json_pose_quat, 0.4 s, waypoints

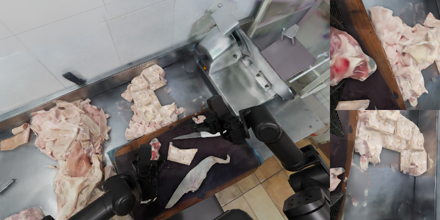R 448 -234 135, 65 13 -75, 14 -99 -5, 95. L 403 29 38, 56 -26 -79, -42 -91 0, 88. Camera 227 33 964, 34 -16 -93, -43 -90 0
{"right": {"position": [0.448, -0.234, 0.135], "rotation": [0.047, -0.934, -0.058, -0.349], "gripper": 0.095}, "left": {"position": [0.403, 0.029, 0.038], "rotation": [0.068, 0.924, -0.205, 0.316], "gripper": 0.088}}

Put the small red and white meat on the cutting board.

{"right": {"position": [0.449, -0.234, 0.136], "rotation": [0.048, -0.934, -0.058, -0.350]}, "left": {"position": [0.402, 0.028, 0.038], "gripper": 0.095}}
